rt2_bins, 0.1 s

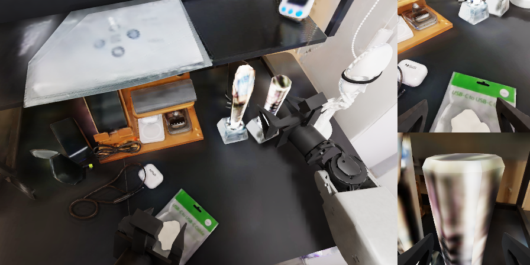R 596 -136 116, 88 47 -5, 47 -88 0, 69. L 340 104 74, 78 -38 -50, -44 -90 0, 72. Camera 241 43 562, 53 -1 -85, -1 -100 0

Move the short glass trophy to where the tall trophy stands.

0 128 128 128 128 128 128 174 128 128 128 128 128 128 51
